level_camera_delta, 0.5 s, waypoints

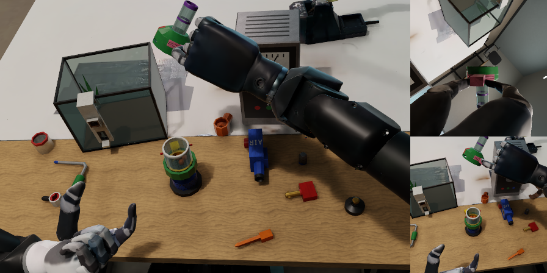R -89 423 530, -55 40 74, -74 -65 -20, 17, tips -19 79 180, -21 124 188, -26 87 129, -44 91 126, -64 96 121. L -208 471 304, 37 -76 54, 90 16 -40, 69, tips 9 82 159, 8 174 162, 19 114 109, 37 109 105, 54 114 103. Camera 710, -11 76 64, 99 14 0

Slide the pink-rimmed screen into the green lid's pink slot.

R485529456535476464483i500499500 L501501501500500499505t500502500i500499500r500500500
